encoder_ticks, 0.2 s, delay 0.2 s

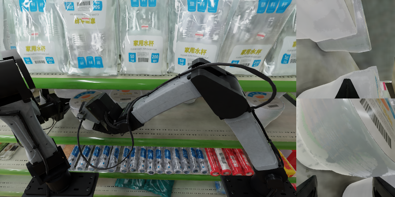R joints 77 128 88 4 39 -28, 234 226 88, 75 47 -46, 63 -33 70, 62. L joints 43 84 18 37 68 -46, 301 375 109, 87 -46 -18, 2 -34 94, 0. Camera -251 32 512, 82 2 -57, 2 -100 0
2920,3508,3046,2098,2486,1731,62,2532,3005,2252,2468,2823,1530,0

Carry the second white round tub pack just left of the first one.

2920,3518,3073,2080,2490,1733,62,2524,3009,2238,2490,2794,1505,0
